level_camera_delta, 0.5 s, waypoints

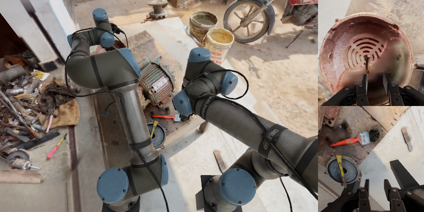R 114 758 421, -7 97 -25, 96 0 -28, 34. L -325 863 956, -4 98 17, 86 12 -50, 36. Camera 933, -1 85 53, 100 1 0

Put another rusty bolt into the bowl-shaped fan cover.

R500500500 L540434426481499494499
